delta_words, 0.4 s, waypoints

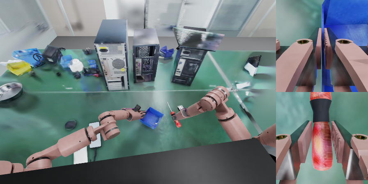R 255 692 349, -5 96 29, 97 -2 24, 25. L 54 690 387, 57 69 45, 73 -17 -66, 3. Base. Head -6 50. Camera 756, 1 78 63, 100 -2 0

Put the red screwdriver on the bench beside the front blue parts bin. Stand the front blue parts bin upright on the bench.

R right 7 down 2 near 14 tipnear 1 cw 3 close 25 L right 30 up 4 near 11 cw 3 close 3 B500500499 E500500
